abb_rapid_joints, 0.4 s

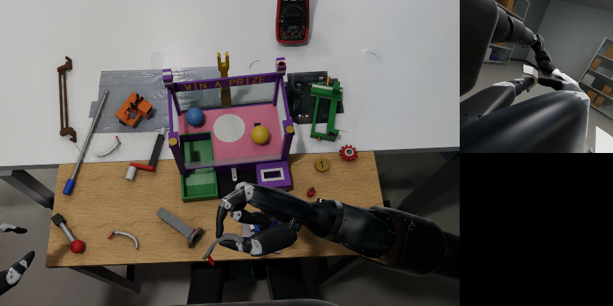R joints -51 -45 53 -31 47 -6 -5, 267 21 324, -58 81 11, 77 50 40, 4, tips -6 95 166, -6 128 174, -16 97 119, -34 98 119, -51 98 109. L joints 39 86 10 -42 -18 7 33, 297 325 213, 49 -65 -58, 86 28 42, 30, tips -14 92 170, -15 147 177, 1 103 122, 22 107 121, 38 110 118. Camera 149 -7 872, 40 1 -92, -3 -100 -3
T_ROB_R: MoveAbsJ [-50.8,-44.5,53.3,-30.7,47.1,-6.1,-5.4], vmax, fine, tool0;
T_ROB_R: g_MoveTo 3.6;
T_ROB_R: Set_thumb [-5.6,95.2,165.7];
T_ROB_R: Set_index [-5.6,127.8,173.7];
T_ROB_R: Set_middle [-16.3,96.5,119.3];
T_ROB_R: Set_ring [-33.9,97.6,119.0];
T_ROB_R: Set_little [-50.8,97.8,108.7];
T_ROB_L: MoveAbsJ [38.5,86.1,10.4,-41.7,-18.3,6.7,33.4], vmax, fine, tool0;
T_ROB_L: g_MoveTo 30.1;
T_ROB_L: Set_thumb [-13.7,92.5,169.8];
T_ROB_L: Set_index [-14.8,147.3,176.9];
T_ROB_L: Set_middle [1.1,103.1,121.5];
T_ROB_L: Set_ring [21.8,106.8,120.8];
T_ROB_L: Set_little [37.6,109.9,117.7];

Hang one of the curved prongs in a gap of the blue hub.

T_ROB_R: MoveAbsJ [-44.9,-36.5,47.5,-29.3,72.6,-6.0,-7.0], vmax, fine, tool0;
T_ROB_R: g_MoveTo 0.0;
T_ROB_R: Set_thumb [-5.6,95.1,165.8];
T_ROB_R: Set_index [-5.6,127.9,173.7];
T_ROB_L: MoveAbsJ [36.6,87.3,7.7,-42.6,-20.0,6.4,35.6], vmax, fine, tool0;
T_ROB_L: g_MoveTo 27.7;
T_ROB_L: Set_thumb [-13.7,93.0,169.7];
T_ROB_L: Set_index [-14.8,146.7,176.8];
